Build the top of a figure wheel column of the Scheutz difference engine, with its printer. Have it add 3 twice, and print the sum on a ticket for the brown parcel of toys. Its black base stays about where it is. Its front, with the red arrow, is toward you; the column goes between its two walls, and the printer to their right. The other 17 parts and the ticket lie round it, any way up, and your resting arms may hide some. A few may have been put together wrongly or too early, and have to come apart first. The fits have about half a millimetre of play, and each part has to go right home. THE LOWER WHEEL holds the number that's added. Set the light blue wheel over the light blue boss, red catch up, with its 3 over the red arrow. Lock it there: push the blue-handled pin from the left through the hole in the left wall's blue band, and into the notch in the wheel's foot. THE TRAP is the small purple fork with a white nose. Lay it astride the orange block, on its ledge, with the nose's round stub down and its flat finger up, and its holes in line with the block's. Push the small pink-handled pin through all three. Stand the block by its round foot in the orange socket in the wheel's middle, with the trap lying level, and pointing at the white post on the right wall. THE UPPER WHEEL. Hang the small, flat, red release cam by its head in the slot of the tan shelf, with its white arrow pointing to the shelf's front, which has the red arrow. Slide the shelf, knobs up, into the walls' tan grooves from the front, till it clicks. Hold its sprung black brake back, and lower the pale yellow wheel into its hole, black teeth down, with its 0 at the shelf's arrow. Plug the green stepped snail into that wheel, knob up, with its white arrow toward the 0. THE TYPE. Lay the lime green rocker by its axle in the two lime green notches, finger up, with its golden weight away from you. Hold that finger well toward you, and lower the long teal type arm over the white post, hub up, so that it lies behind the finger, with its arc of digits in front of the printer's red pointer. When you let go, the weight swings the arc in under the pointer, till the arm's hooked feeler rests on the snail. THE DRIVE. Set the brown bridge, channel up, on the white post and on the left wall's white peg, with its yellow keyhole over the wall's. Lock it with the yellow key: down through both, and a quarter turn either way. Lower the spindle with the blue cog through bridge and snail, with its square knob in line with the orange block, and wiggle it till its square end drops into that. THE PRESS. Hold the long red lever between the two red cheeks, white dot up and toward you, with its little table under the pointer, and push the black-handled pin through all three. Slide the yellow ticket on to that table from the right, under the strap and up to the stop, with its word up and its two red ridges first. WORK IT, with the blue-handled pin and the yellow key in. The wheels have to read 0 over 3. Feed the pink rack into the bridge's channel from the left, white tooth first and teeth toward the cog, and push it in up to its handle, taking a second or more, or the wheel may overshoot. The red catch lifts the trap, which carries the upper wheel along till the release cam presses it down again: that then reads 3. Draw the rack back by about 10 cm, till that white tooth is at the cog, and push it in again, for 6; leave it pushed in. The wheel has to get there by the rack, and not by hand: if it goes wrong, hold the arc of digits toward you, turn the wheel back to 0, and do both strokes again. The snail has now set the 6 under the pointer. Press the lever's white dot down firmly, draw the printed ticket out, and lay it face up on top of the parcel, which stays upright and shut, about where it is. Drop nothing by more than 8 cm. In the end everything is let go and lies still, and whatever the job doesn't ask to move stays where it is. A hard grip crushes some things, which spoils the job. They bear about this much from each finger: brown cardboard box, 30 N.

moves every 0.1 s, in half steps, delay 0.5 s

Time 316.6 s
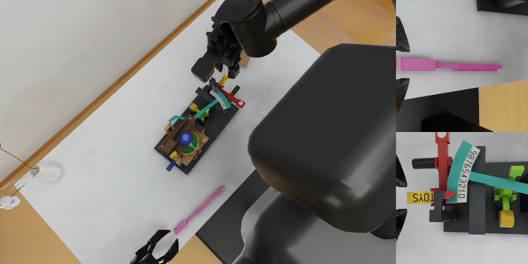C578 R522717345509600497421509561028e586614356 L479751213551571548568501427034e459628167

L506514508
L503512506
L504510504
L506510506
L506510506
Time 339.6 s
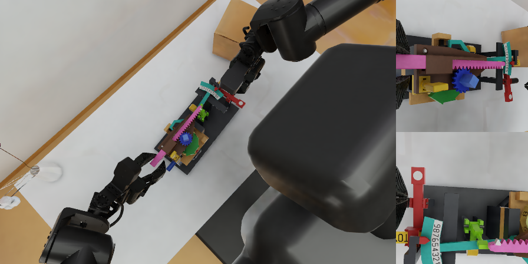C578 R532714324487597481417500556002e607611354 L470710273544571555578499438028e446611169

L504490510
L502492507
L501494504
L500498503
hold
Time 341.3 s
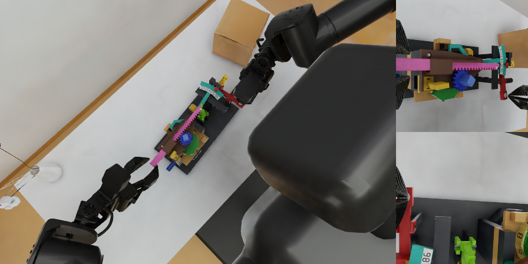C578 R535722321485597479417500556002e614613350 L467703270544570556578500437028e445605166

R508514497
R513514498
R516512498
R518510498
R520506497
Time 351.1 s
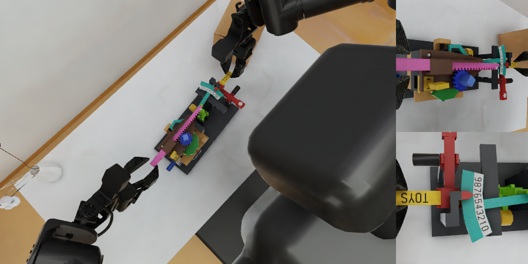C578 R527727347491596474423510563017e604617352 L467703270544570556578500437028e445605166

R507498510
R507500510
R504500507
R504500507
R506500508
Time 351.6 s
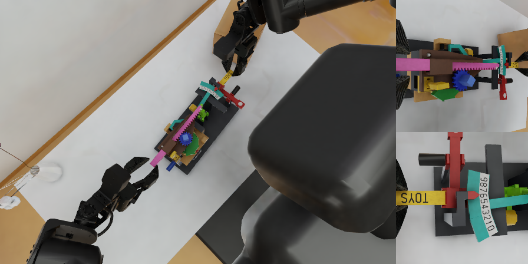C578 R528727349491596473423510563017e604617352 L467703270544570556578500437028e445605166

R507500510
R506498508
R506498508
R506500508
R506500508
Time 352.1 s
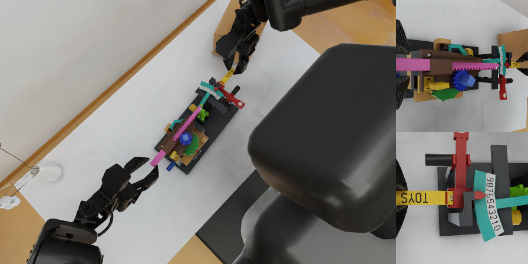C578 R530727351491596473423510563017e605616352 L467703270544570556578500437028e445605166

R506500508
R506500508
R506498508
R506498508
R504500510
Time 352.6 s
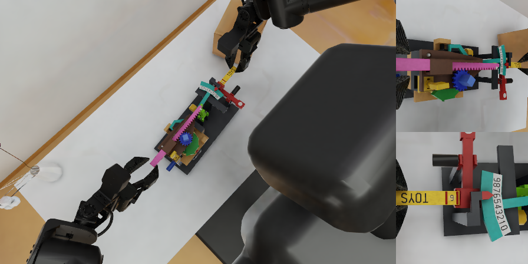C578 R531727352491596473423510563017e606616352 L467703270544570556578500437028e445605166

R504500510
R504498510
R502498507
R499498504
hold
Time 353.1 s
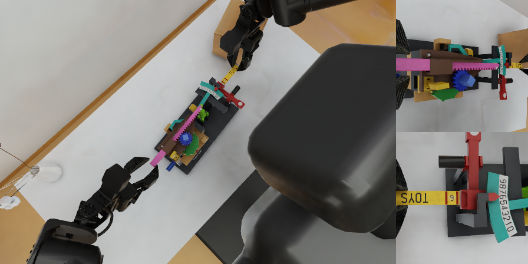C578 R533727354491596473423510563017e607615352 L467703270544570556578500437028e445605166

hold
hold
hold
hold
hold
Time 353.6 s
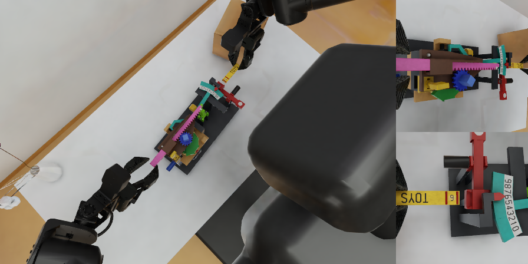C578 R533727355491596473423510563017e607614352 L467703270544570556578500437028e445605166

R507486515501502499490
R515472531
R515442553507504498490
R513418565511504500490
R512424592514504500490
R519440613517506500490
R524466625517508500490
R526486628516506498490
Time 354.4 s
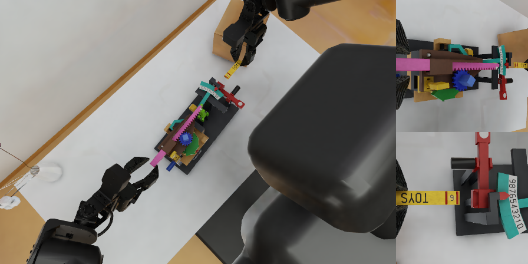C578 R536721359492596475424511565017e609611353 L467703270544570556578500437028e445605166

R525500621513506498490
R519504610510506501490e473522502
R511524569506504500490e473530499
R505548524
R497536497
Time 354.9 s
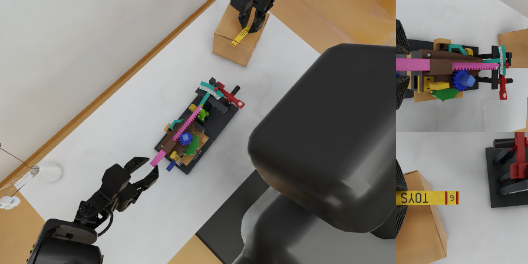C578 R542710386493599487427504569017e612606354 L467703270544570556578500437028e445605166

R499514496
hold
hold
hold
hold
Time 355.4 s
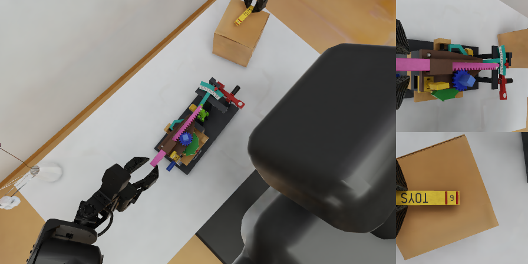C578 R545715401492599492429501571017e607610355 L467703270544570556578500437028e445605166

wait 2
R500504500
R500506500
R500508500
R500506500
R500506500
R499506499
R499506499
R499506499
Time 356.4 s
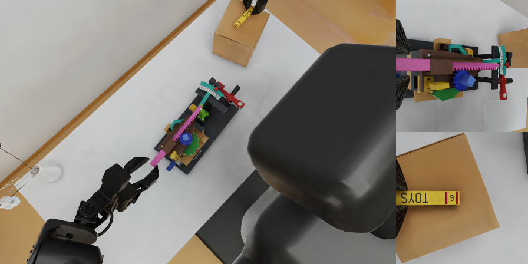C578 R545716401493599492429500571017e606611355 L467703270544570556578500437028e445605166

hold
hold
hold
hold
R500500500501498501514
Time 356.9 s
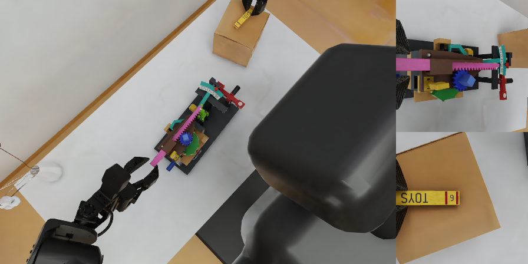C578 R545718401493599492429501571017e605611354 L467703270544570556578500437028e445605166

R500500500501498501510
R503500500500500500507
hold
hold
hold
hold
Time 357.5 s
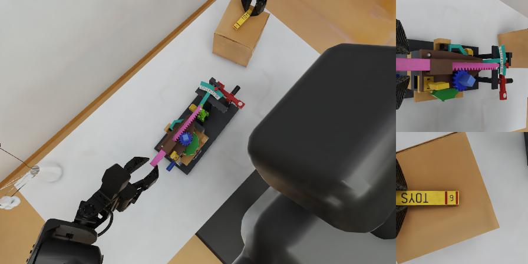C578 R544718401492599492429500570024e605611354 L467703270544570556578500437028e445605166

R501484501
R503470503
R503454508
R500442511
R500438511
R499438510
R499432510
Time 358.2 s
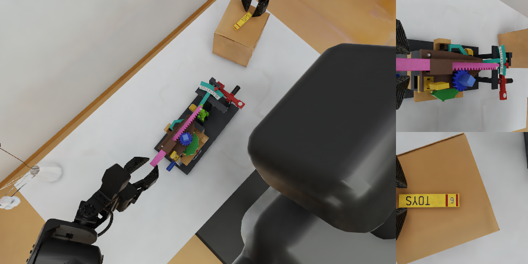C578 R546716401493599492429501570026e607610354 L467703270544570556578500437028e445605166

R497426509
R497430509
R497440509
R499464507
R497484506
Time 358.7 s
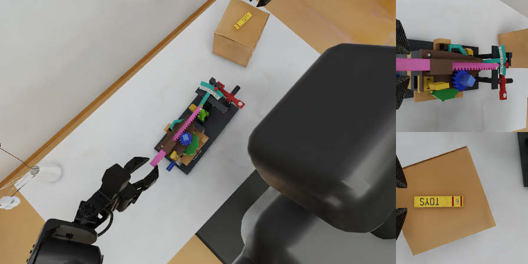C578 R547700402493599491429501570026e612603355 L467703270544570556578500437028e445605166

R497496503
R496496501
R496496501
R496496501
hold
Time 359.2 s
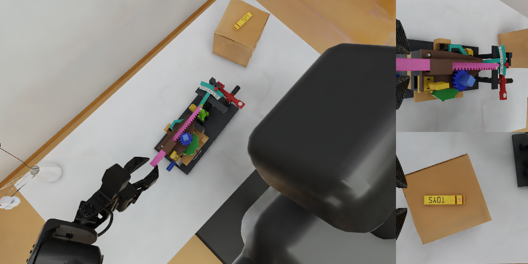C578 R547691403492599492429500570026e615599355 L467703270544570556578500437028e445605166

hold
hold
hold
hold
hold
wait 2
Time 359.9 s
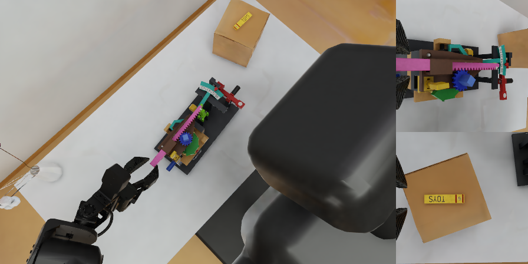C578 R547691403492599492429500570026e615599355 L467703270544570556578500437028e445605166

hold
hold
hold
hold
hold
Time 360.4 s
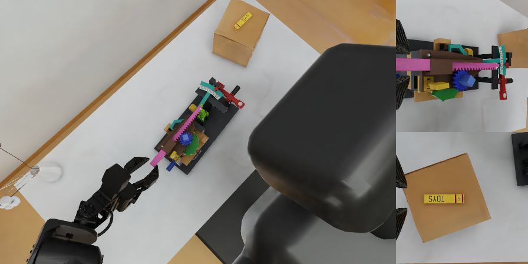C578 R546691403492599492429500570026e615599355 L467703270544570556578500437028e445605166

hold
hold
hold
hold
hold
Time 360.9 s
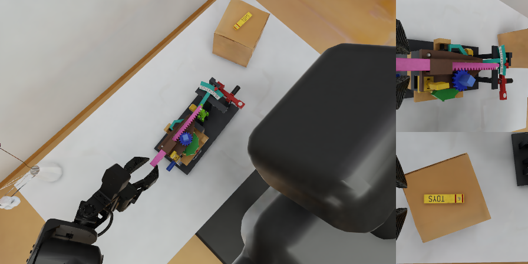C578 R546691403492599492429500570026e615599355 L467703270544570556578500437028e445605166

done
